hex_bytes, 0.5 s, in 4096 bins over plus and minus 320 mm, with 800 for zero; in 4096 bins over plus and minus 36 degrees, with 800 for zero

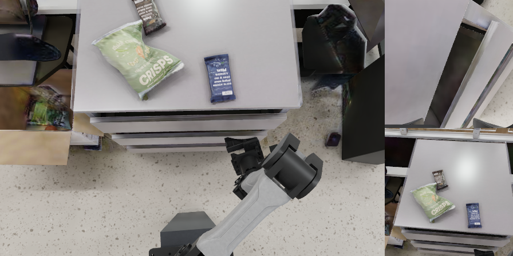R 128 983 162, -8 64 76, 35 74 -58, 74. Camera 742, 0 97 23, 100 0 0

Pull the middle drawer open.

84B90D9D280C8CFA60000
